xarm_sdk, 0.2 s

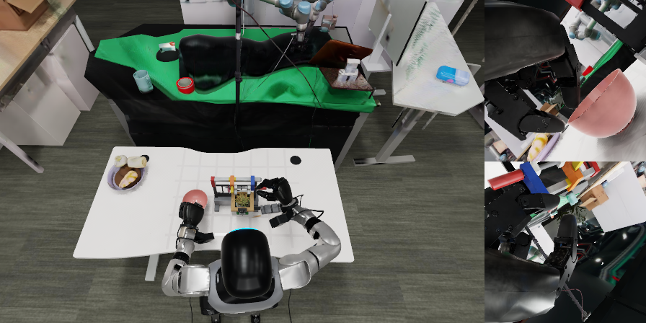R 324 -77 261, 35 88 -32, 38 18 91, 16, tips -8 76 126, 1 101 124, -44 50 62. L 340 221 76, 52 49 -70, -76 64 -12, 19, tips -14 -74 125, -13 -103 124, -52 -47 58. Camera -146 11 1138, 57 -3 -82, -7 -100 -1
right.set_servo_cartesian([324.2, -77.0, 261.3, 109.3, -15.7, 152.7])
right.set_gripper_position(133)
right.move_thumb(-8.1, 75.5, 126.1)
right.move_index(1.4, 100.9, 124.1)
right.move_middle(-43.7, 50.4, 62.0)
left.set_servo_cartesian([339.8, 220.7, 75.5, -170.3, 44.5, -123.3])
left.set_gripper_position(163)
left.move_thumb(-14.1, -74.3, 124.8)
left.move_index(-13.0, -103.1, 124.2)
left.move_middle(-51.6, -47.3, 58.4)

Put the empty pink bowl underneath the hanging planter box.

right.set_servo_cartesian([324.3, -77.1, 261.5, 109.2, -15.7, 152.6])
right.set_gripper_position(187)
right.move_thumb(-8.1, 76.4, 125.9)
right.move_index(1.6, 100.1, 123.9)
left.set_servo_cartesian([345.5, 225.9, 67.0, -169.9, 44.7, -122.7])
left.set_gripper_position(139)
left.move_thumb(-14.2, -73.7, 125.0)
left.move_index(-13.0, -103.0, 124.2)
